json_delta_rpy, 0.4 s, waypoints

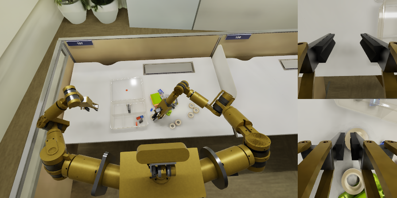R 386 -20 26, -15 41 -90, 94 35 0, 10. L 432 443 152, 13 -1 -99, -1 -100 1, 50. Camera -86 43 1266, 46 -2 -89, -5 -100 -1

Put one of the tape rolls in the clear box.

{"right": {"position": {"x": 0.0, "y": 0.0, "z": 55.0}, "rotation": {"roll": -0.5, "pitch": -0.4, "yaw": -0.1}, "grip": 0.00}, "left": {"position": {"x": 1.0, "y": 1.0, "z": 0.9}, "rotation": {"roll": 0.0, "pitch": -0.1, "yaw": -0.1}, "grip": 0.57}}
